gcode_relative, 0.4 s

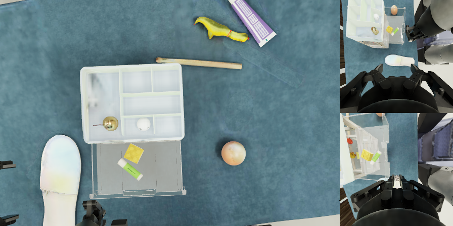R 238 165 198, 16 -2 -99, -99 4 -16, 15. L 323 298 311, 0 -26 -96, -100 1 0, 85. Camera 375 2 998, 9 -1 -100, -10 -99 0

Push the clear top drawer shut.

T1 G91 G1 X40.0 Y-9.1 Z-14.8 A0.5 B-6.6 C0.2 S0.1
